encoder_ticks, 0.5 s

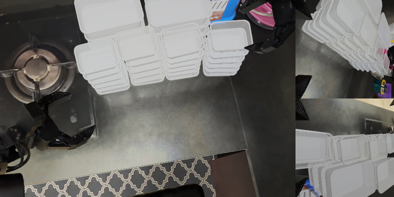R joints -46 -45 23 -64 0 6 93, 531 -324 244, 8 64 -77, 99 -12 0, 103. L joints 6 26 -1 -129 -6 45 -63, 408 117 196, 37 -73 -57, -89 -46 1, 103. Camera 200 -12 1023, 24 -5 -97, -18 -98 0
1526,1532,2314,1321,2043,2117,3107,103,2112,2340,2032,584,1978,2554,1328,103

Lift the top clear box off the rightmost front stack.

1492,1527,2366,1356,2014,2095,3093,103,2110,2340,2025,583,1978,2558,1329,103
